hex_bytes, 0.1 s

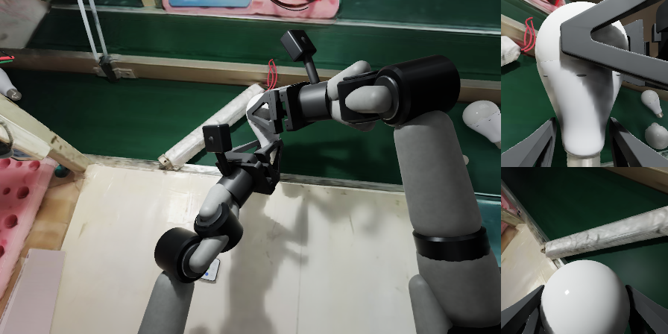R 17 406 283, -73 61 30, 65 50 57, 66. L 24 445 232, 54 21 82, 74 -59 -34, 45. Camera 564, -2 92 39, 100 2 0

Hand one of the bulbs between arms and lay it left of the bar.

800800800800800800B6F8078038077FA80680BFFF
